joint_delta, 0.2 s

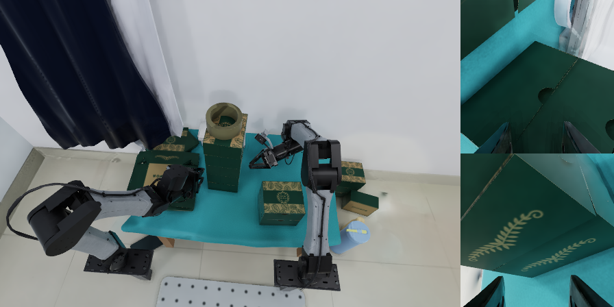R joints 6 137 103 -84 -63 -68, 363 -120 80, -30 87 -40, 67 -10 -73, 44. L joints -42 85 28 24 -9 -110, 302 73 83, 72 -44 -53, 57 -6 82, 34. Camera -131 -46 909, 54 2 -84, 7 -100 2

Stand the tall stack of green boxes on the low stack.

R520534492552478475499 L516601515582506492499
